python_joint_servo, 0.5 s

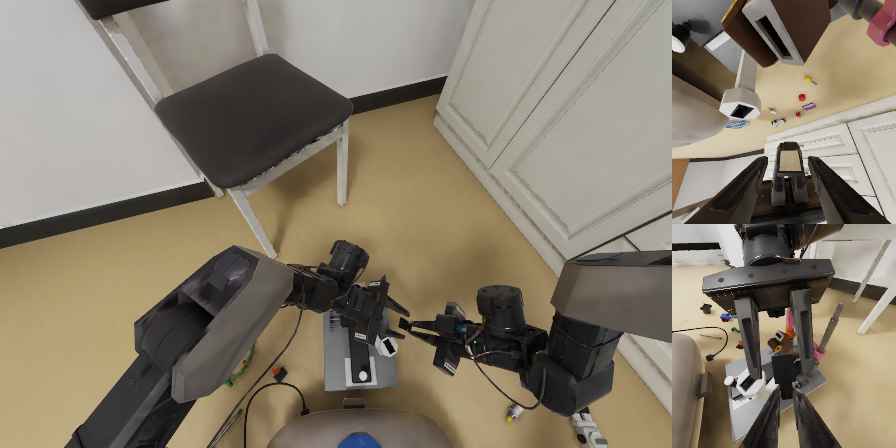R joints 20 133 -32 -70 24 -44, 308 -124 258, 30 64 -71, 90 -43 -1, 11. L joints -35 151 -105 1 -43 -105, 316 -94 272, -26 -84 -48, 94 -33 8, 39. Camera 230 40 823, 51 0 -86, -1 -100 0
right.servo_j([0.343, 2.323, -0.566, -1.218, 0.413, -0.761])
right.gripper.move(0.011)
left.servo_j([-0.614, 2.633, -1.841, 0.018, -0.756, -1.840])
left.gripper.move(0.039)

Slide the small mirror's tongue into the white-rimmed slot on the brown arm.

right.gripper.move(0.000)
left.servo_j([-0.616, 2.636, -1.856, 0.029, -0.748, -1.842])
left.gripper.move(0.004)
